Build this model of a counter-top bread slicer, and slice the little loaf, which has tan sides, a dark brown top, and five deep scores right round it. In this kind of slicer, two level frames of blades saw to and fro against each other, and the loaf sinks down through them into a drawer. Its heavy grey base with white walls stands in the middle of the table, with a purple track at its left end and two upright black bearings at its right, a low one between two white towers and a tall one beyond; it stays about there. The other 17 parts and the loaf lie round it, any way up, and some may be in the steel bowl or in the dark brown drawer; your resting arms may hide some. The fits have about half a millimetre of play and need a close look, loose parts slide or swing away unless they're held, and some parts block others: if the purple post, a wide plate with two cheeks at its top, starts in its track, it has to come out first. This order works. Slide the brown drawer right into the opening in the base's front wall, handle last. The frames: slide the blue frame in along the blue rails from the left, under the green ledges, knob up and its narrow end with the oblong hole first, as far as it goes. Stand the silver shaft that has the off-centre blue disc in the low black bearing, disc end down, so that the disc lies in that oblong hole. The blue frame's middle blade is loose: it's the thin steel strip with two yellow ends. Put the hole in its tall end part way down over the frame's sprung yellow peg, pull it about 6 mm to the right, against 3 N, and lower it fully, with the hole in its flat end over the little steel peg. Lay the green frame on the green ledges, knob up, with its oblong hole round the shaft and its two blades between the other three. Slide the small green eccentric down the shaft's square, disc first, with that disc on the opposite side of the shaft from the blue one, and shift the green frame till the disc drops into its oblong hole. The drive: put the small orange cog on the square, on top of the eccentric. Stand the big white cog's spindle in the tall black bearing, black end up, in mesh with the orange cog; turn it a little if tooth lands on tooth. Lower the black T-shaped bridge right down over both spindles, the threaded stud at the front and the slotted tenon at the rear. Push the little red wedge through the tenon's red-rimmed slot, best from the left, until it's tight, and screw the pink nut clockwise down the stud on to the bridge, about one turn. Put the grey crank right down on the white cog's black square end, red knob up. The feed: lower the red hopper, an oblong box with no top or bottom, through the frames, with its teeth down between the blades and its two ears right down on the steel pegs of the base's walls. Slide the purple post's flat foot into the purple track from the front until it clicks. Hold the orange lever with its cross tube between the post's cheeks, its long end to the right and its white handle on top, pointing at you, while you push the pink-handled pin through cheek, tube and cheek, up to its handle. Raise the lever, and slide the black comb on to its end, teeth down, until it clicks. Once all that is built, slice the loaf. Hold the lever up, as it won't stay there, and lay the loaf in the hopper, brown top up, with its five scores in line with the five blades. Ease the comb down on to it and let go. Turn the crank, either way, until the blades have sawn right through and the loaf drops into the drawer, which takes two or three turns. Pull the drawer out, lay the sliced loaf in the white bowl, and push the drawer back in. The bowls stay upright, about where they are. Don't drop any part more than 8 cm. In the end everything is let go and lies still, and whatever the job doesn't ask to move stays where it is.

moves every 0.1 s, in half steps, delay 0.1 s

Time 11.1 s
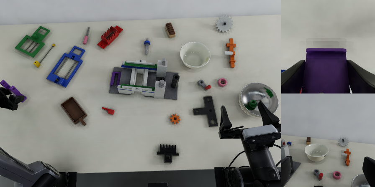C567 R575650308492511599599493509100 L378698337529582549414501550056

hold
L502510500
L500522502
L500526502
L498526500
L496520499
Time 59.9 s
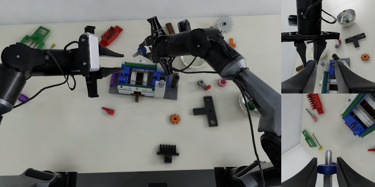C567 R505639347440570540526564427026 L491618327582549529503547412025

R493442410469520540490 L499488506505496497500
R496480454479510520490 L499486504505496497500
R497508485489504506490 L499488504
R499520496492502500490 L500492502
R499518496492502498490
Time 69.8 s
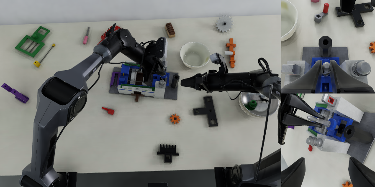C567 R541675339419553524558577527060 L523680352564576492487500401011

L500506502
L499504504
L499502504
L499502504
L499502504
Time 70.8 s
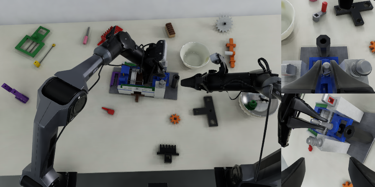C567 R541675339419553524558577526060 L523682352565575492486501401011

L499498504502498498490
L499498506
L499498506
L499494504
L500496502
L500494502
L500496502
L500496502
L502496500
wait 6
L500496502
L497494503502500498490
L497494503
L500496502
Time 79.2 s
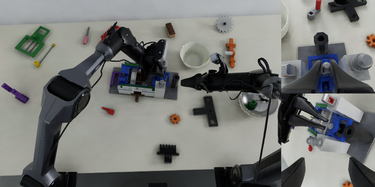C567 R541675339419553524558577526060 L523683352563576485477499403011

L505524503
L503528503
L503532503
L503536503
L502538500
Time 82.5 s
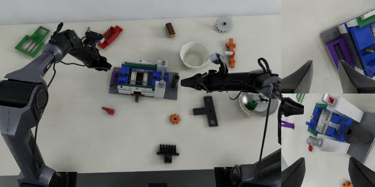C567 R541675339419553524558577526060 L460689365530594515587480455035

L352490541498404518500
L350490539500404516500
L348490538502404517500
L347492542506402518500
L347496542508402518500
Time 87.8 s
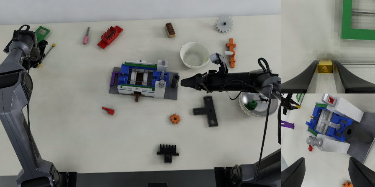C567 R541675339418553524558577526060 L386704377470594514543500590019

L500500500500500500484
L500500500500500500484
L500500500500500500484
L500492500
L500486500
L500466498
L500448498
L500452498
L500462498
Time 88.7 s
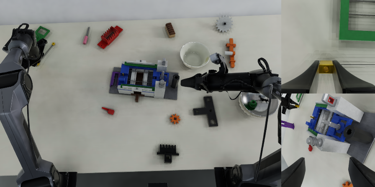C567 R541675339418553524558577526060 L386701377470594514544500590018

L502476498
L502484498
L502484498
L502484498
L502486498
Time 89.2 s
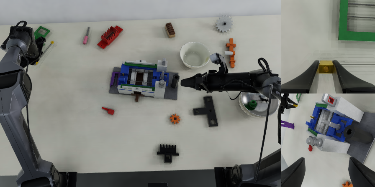C567 R541675339418553524558577526060 L386699377470594514544500590018

L500492500
hold
hold
hold
hold
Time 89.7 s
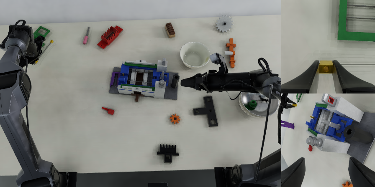C567 R541675339418553524558577526060 L386698377470594514543500590018

hold
R468490526505496503500 L552490489496518499490
R437482552511492506500 L605480480494536499490
R412472573518490510500 L646476471493552496490
R406470584522492511500 L670476474495560497490
R437478562517498506500 L670478472497560495490
R469488536512500503500 L665478469499558496490
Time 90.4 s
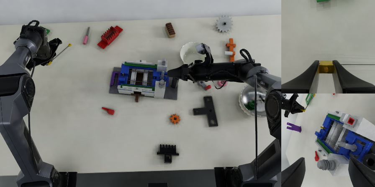C567 R528672348414546522551579535060 L407692372476596517565503576018

R492494517508502500500 L661478468501558496490
R499496512507500497500 L661478466503560497490
R499496512507500497500 L663480464505560497490
R500496510 L663480464505560497490
R500498508 L663482464507560497490
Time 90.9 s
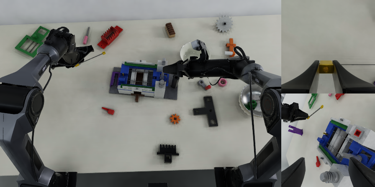C567 R525671351414545524551578537060 L439685366487596526590500543018

R499498504 L662484462506560499490
L662488462506560501490
L664490462507558504490
L638500469507550504490
L613508478508540502490
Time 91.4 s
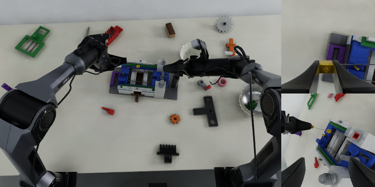C567 R526671351414545525551577538060 L471682358499595531600500504018

L566512490505524503490
L531514499503512503490
L512514503502506502490
L507514504
L507512504
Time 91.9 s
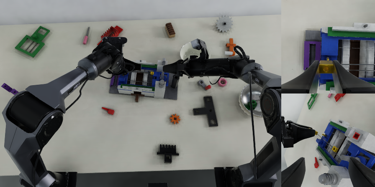C567 R526671351414545524551577538060 L481681356503594534600500491018

L507514504
L503510503
L503506503
hold
hold
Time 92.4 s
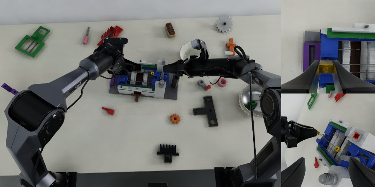C567 R526671351414545524551577538060 L482683357503594534600500490018

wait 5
L500506500
L502510500500502502490
L502516500
L502518498
L500512498
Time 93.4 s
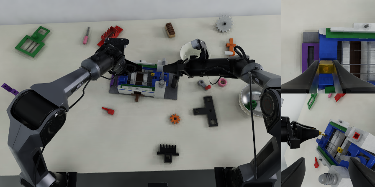C567 R526671351414545524551577538060 L482684357503594534599501489018

L498508498
L497506495
L497506495
L497508495
L497506495
L497506495
L497506495
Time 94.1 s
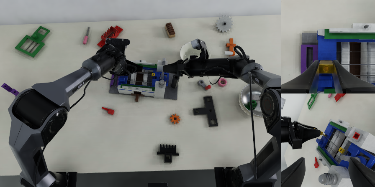C567 R526671351414545524551577538060 L483685358503594534599501488018

L497504497
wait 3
L500500500
L500500498
hold
hold
L500504500
L500508500
L500512500
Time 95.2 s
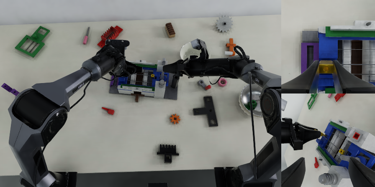C567 R526671351414545524551577538060 L482686357503594534599501488018

L500514500
L500514500
L500514500
L500512500
L500508500
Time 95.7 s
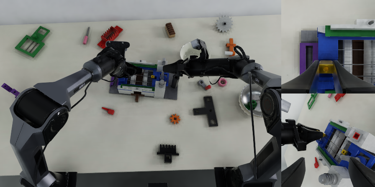C567 R526671351414545524551577538060 L482688357503594534599501488018

hold
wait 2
L504502499
L509500498
L513500497
L515500497
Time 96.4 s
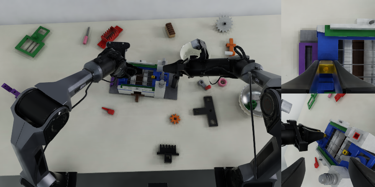C567 R526671351414545524551577538060 L483689357503594534599501489018

L513500499
L513500499
L511500498
L511500498
L511502496
L511500498
L509500498
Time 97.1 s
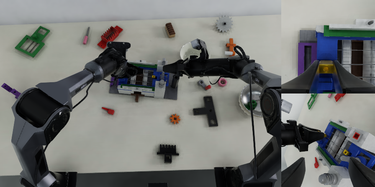C567 R526671351414545524551577538060 L483689357502594534599502490018

L507502497
L507500497
L504500499
hold
hold
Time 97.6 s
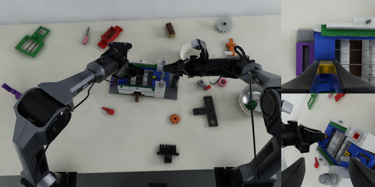C567 R526671351414545524551577538060 L484689357502594534599502489018

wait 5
L500502500
L500508500
L500510500
L500514500
L500518500
L500522500
L500518500
L498514500
L498512500
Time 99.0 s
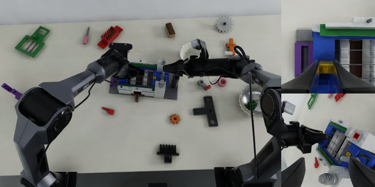C567 R526671351414545524551577538060 L484690357502594534599502488018

L498512500
L498512500
L498512500
L498512500
L498512500
L498512500
L498512500
L498512500
L498512500
L498512500
L498512500
L498512500
L498512500
L498512500502500502490
L498512500
L498512498501500504490
L498512500
L498512498
L496508499499500504516
L494506499499500504516
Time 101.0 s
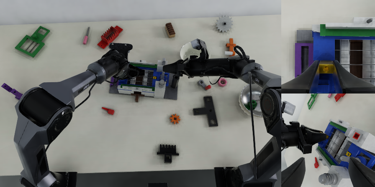C567 R526671351414545524551577538060 L484691357502594535599503489019

L494506499500500502513
L489500502
L485490501
L484480497
L483460486
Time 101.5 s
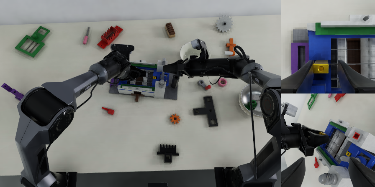C567 R526671351414545524551577538060 L486691356502594535599503487033

L482440480
L430446509501490504500
L378462543501484504500
L339482569503480503500
L319494579503476503500
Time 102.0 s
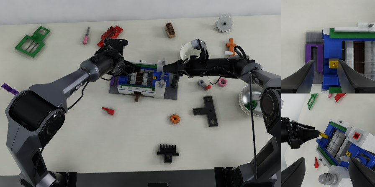C567 R526671351414545524551577538060 L477684359501593536599503490033

L322498582508478502500
L328500583510480502500
L330504583512480503500
L330506585514480501500
L330506583516480501500
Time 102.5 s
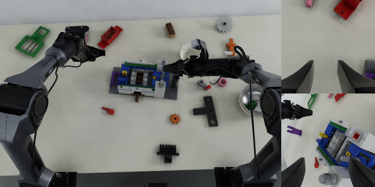C567 R526671351414545524551577538060 L444685375495592540600504504033

L330506583516480501500
L328506583518480502500
L329506581520480502500
L327504579522480501500
L326504576524480501500
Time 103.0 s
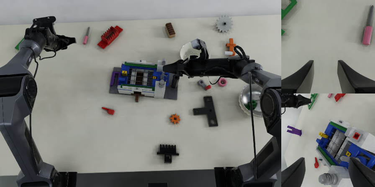C567 R526671351414545524551577538060 L412689392489586549598503517033

L326502576526480502500
L324502574528480504500
L377498547520486502500
L430494519510492502500
L469490501
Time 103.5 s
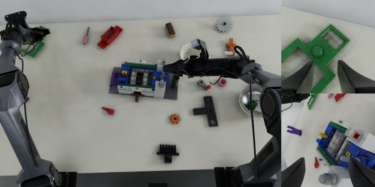C567 R526671351414545524551577538060 L383693406482578560596500529033

L484488499
L486488497
L486490497
L490490498
L493492496
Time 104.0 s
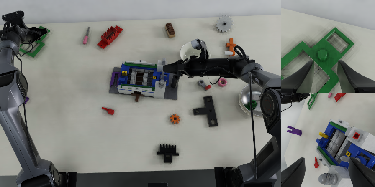C567 R526671351414545524551577538060 L381692407482577561596500529033

L493496496
L495496497
L494494499
L494494499
L496494499
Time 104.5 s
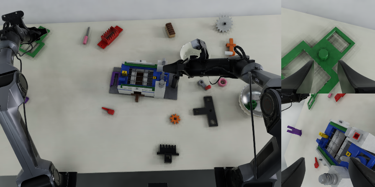C567 R526671351414545524551577538060 L381692407482577561596500529033

L498496500
hold
hold
hold
hold
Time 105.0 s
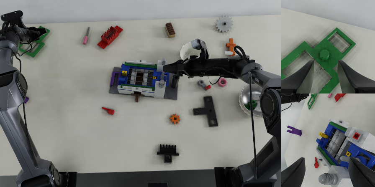C567 R526671351414545524551577538060 L381692407482577561596500529033

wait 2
L494514511
L489524522502498498500
L487528524
L490540518
L493544513
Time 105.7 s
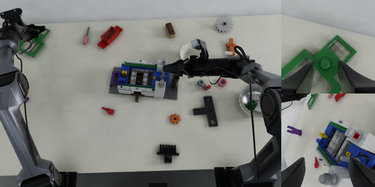C567 R526671351414545524551577538060 L379692410481575563596500529033

L495540511
L496536509
L496532507
L496532507
L496534507
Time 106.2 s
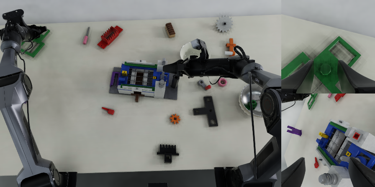C567 R526671351414545524551577538060 L378696413481575563596499529033

L496532507
L498528502
L498522498
L498520498
L500520498
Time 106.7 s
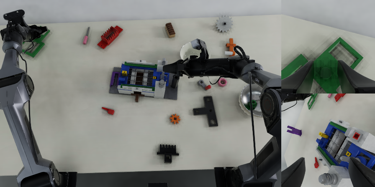C567 R526671351414545524551577538060 L378697414482576563595499530033

L500518498
L501516496
L500510498
L500504500
hold
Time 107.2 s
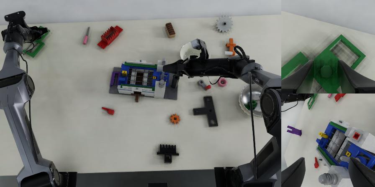C567 R526671351414545524551577538060 L378700414482576562595499530033

hold
hold
hold
L500500500500500500468
L500500500500500500468
L500500500500500500482
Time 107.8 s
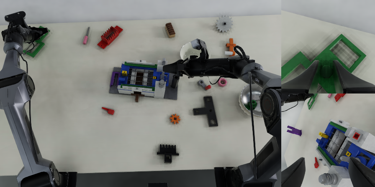C567 R526671351414545524551577538060 L378700414482577562595499530017

L500500500500500500486
L500500500500500500486
L500500500500500500486
L500492500
L500484500
L500464498
L500446500
L500448502
